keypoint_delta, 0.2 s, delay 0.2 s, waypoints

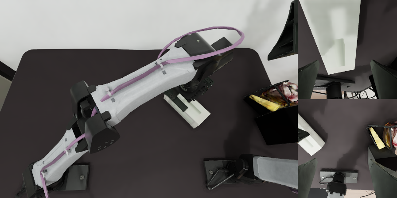R 346 254 230, -4 90 44, 100 3 4, 87. L 166 458 195, 16 98 14, 74 -21 64, 87. Camera 557, 2 92 39, 100 -2 0

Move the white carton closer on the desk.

L504535503487511490485496487
